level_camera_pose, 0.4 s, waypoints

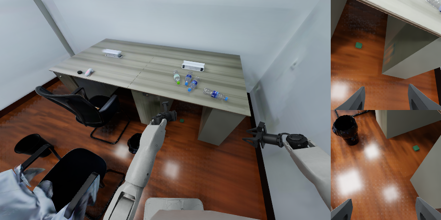R 509 654 328, -57 64 52, 68 1 74, 69. L 50 662 506, 44 57 69, 88 -42 -21, 47. Base. Camera 766, -1 77 64, 100 1 0
R627664332443564552568501574069 L512665377544557569588458479047 B500500500

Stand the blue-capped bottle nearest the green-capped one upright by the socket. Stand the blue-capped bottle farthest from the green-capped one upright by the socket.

R627664332443564552568501574070 L513665377544557569588458479048 B510500499
